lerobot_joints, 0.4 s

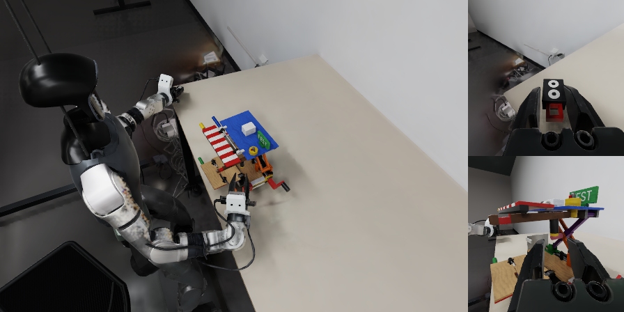R joints -18 -24 1 34 43 -24 74, 325 -122 131, 48 83 29, 86 -51 3, 25. L joints -8 29 32 23 -21 13 9, 301 462 42, 68 68 -28, 70 -72 -3, 26. Camera 117 -545 792, 26 58 -77, 92 -40 0
{"right_j1.pos": -17.6, "right_j2.pos": -24.3, "right_j3.pos": 1.0, "right_j4.pos": 34.1, "right_j5.pos": 43.1, "right_j6.pos": -23.6, "right_j7.pos": 74.3, "right_grip.pos": 31, "left_j1.pos": -8.1, "left_j2.pos": 29.1, "left_j3.pos": 31.7, "left_j4.pos": 23.3, "left_j5.pos": -21.1, "left_j6.pos": 12.9, "left_j7.pos": 8.8, "left_grip.pos": 31}

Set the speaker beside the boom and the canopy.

{"right_j1.pos": -17.6, "right_j2.pos": -24.3, "right_j3.pos": 1.0, "right_j4.pos": 34.1, "right_j5.pos": 43.1, "right_j6.pos": -23.6, "right_j7.pos": 74.3, "right_grip.pos": 31, "left_j1.pos": -8.2, "left_j2.pos": 29.2, "left_j3.pos": 32.1, "left_j4.pos": 22.0, "left_j5.pos": -21.9, "left_j6.pos": 14.3, "left_j7.pos": 9.2, "left_grip.pos": 0}
